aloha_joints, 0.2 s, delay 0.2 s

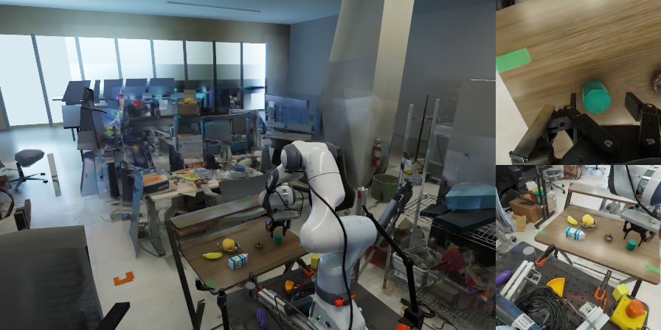R joints -12 40 -1 -110 1 150 -5, 601 -136 25, 0 1 -100, 14 99 1, 69. Camera -659 631 920, 86 -40 -31, -42 -91 0
[-0.204, 0.703, -0.021, -1.921, 0.011, 2.623, -0.088, 0.78]

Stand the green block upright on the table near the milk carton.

[-0.189, 0.782, -0.037, -1.871, 0.012, 2.650, -0.051, 0.33]
